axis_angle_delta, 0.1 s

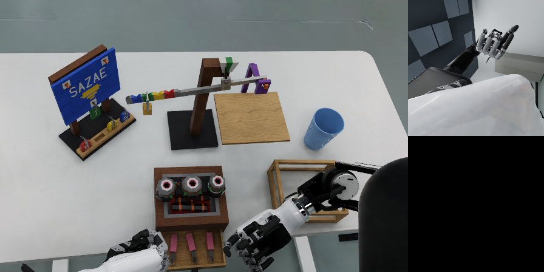R 189 42 142, -24 85 48, -12 46 -88, 25, tips -45 122 184, -47 169 202, -49 123 148, -68 130 137, -88 137 128. L 212 198 117, 62 -23 -75, -24 -97 9, 28, tips 36 111 189, 39 176 200, 43 125 148, 65 130 140, 85 134 133. Camera 21 201 850, 50 -15 -86, -7 -99 13

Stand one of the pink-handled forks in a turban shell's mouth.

right position: -0.3 0.8 -1.4; rotation: 0.07 -0.85 0.53 21.1; gripper: 2.3; thumb: 0.0 0.0 0.0; index: 0.0 0.0 0.0
left position: 0.0 0.0 0.0; gripper: 2.6; thumb: 0.0 0.1 0.0; index: 0.0 0.0 0.0; middle: 0.0 0.0 0.0
